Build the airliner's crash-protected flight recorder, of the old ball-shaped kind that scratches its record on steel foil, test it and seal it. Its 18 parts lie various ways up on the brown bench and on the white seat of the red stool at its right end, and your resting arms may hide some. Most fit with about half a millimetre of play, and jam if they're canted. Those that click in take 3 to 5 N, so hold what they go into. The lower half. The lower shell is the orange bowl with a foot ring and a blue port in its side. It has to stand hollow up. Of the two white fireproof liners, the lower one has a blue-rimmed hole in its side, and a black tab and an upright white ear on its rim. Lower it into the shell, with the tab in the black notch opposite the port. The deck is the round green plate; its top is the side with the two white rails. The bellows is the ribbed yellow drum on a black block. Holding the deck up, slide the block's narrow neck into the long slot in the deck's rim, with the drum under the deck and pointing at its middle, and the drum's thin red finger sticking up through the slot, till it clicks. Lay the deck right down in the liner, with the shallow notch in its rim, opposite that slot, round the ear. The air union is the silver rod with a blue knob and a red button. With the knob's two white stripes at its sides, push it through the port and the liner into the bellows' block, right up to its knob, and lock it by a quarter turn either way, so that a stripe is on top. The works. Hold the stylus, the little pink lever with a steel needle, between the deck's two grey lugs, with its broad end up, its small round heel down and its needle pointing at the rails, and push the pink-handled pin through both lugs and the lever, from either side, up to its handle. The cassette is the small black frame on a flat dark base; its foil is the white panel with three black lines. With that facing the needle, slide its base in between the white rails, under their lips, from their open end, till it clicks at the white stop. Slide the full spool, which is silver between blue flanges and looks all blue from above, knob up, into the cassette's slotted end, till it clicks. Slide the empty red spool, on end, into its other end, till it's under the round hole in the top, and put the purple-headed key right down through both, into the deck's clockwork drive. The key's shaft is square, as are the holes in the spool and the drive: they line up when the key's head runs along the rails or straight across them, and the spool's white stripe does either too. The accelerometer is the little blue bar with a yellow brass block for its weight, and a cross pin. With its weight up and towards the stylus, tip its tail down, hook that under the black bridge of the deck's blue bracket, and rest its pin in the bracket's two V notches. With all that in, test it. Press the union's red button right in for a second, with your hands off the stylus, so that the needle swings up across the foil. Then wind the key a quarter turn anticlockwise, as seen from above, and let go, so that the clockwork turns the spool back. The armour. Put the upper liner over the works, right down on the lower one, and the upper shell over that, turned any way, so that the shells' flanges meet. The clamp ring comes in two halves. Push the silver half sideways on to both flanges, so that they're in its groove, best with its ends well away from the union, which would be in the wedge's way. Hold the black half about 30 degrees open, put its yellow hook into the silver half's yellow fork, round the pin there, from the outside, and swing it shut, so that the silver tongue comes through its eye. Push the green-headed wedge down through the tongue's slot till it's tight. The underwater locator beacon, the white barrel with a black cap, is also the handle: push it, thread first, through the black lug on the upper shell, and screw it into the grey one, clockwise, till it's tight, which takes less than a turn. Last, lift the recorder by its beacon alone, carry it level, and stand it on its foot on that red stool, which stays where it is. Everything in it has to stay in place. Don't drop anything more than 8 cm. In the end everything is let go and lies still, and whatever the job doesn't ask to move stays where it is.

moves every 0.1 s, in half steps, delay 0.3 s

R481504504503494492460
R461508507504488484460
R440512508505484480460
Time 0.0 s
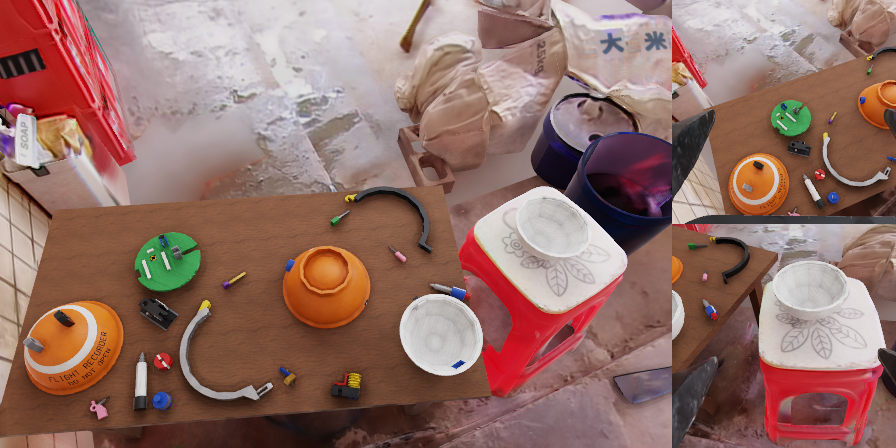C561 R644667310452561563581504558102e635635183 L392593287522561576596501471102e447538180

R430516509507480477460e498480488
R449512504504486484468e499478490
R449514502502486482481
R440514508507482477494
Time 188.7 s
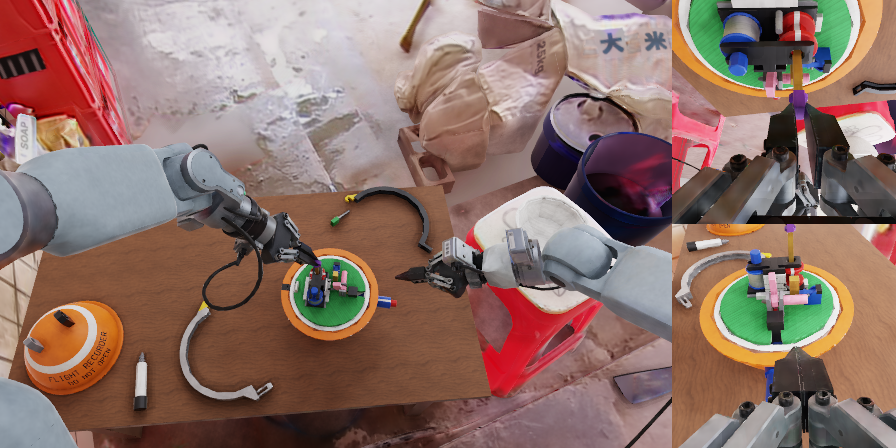C561 R527695332415552506508502600000e642614265 L493687339562578497507498600007e425563281

hold
L502512500
L502522500
L500516500
L500514500
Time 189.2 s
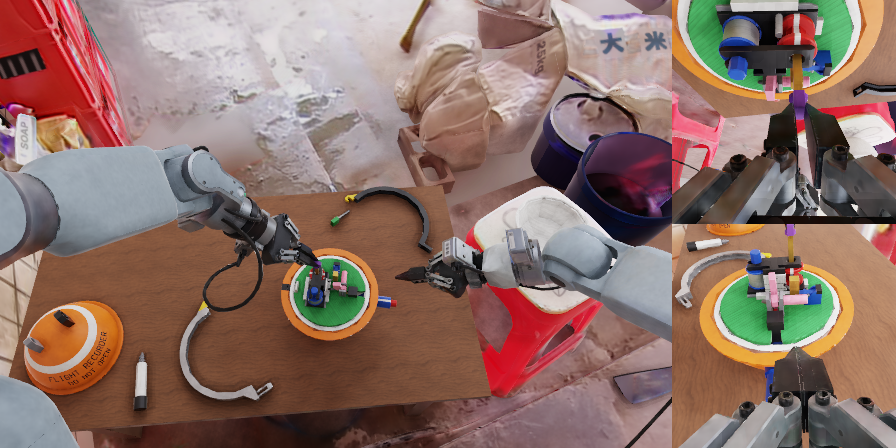C561 R527695332415552506508502600000e642614265 L493688339562578497507498600007e425564282

L500516502498500500494
L500516500e491518509
L500512500e487514504
L500510500
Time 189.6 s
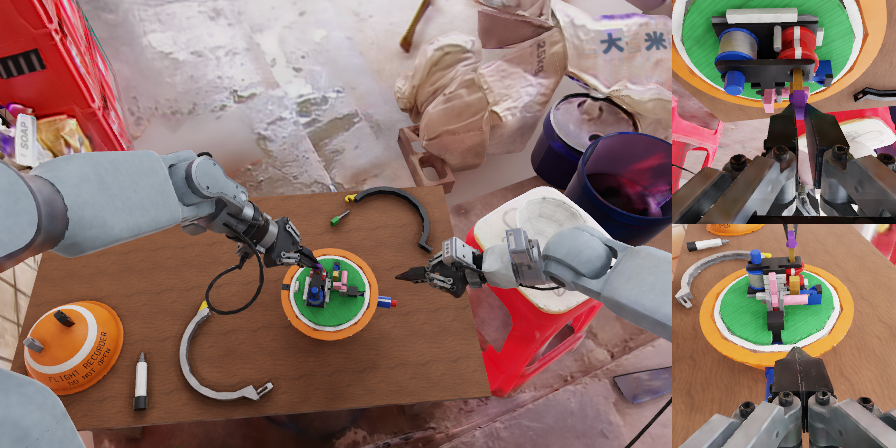C561 R527695332415552506508502600000e642614265 L493692340562578497507498600007e425566284

L500508500
L500508500
L500510500
L500508500
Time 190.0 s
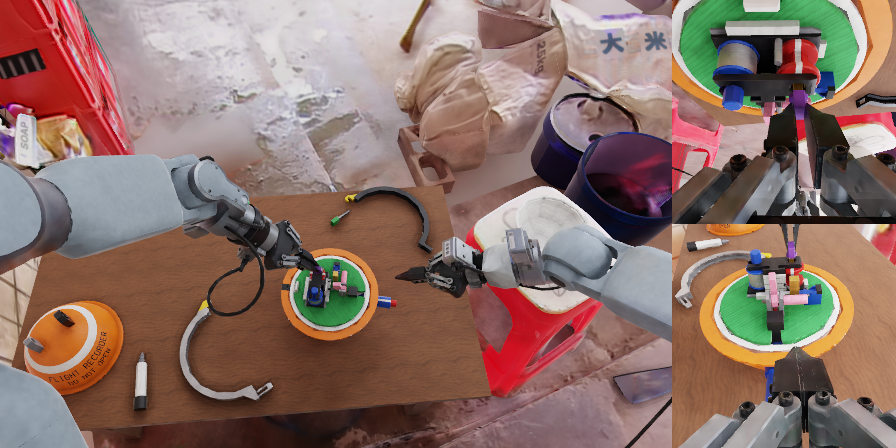C561 R527695332415552506508502600000e642614265 L493694339562578496507499600007e424568285

hold
hold
hold
hold
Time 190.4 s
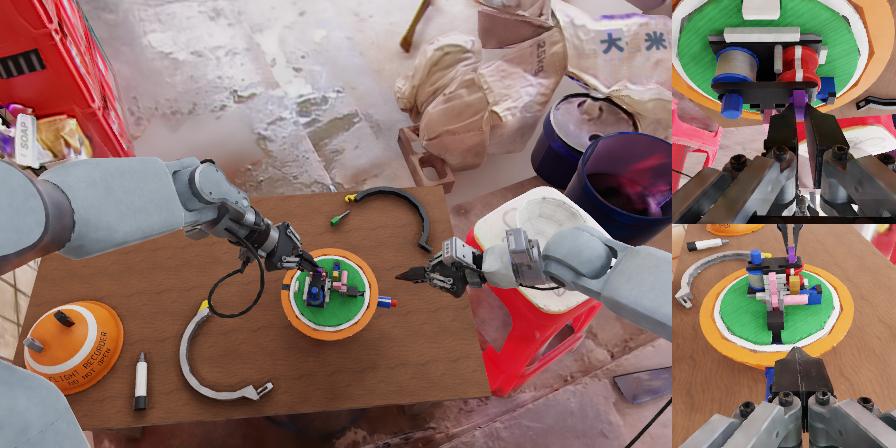C561 R527695332415552506508502600000e642614265 L493696340563578496507499600007e424569285

R511520495
R519538490500500502500
R530560486498500504500
R532566486499500506500
R526554487
R518544488
R511536491500500502500
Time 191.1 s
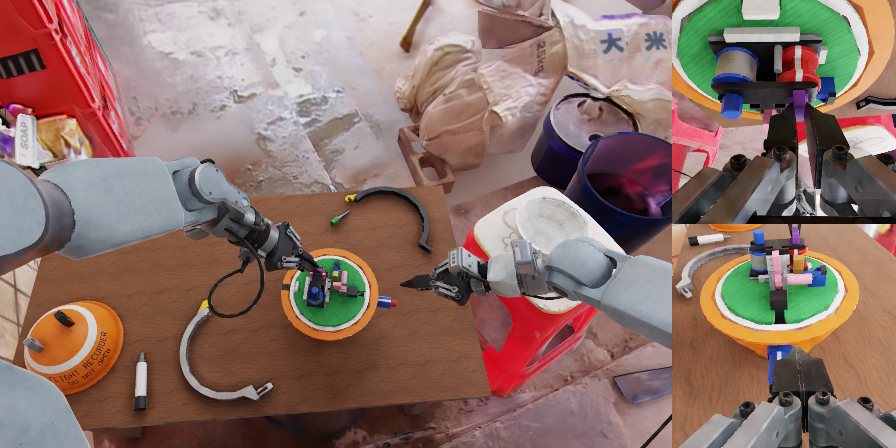C561 R532704330413548506508501600000e642616265 L493696340563578496507499600007e424569285

R511536489e489498523
R511532491498498502500e489496525
R509524495
R498518498
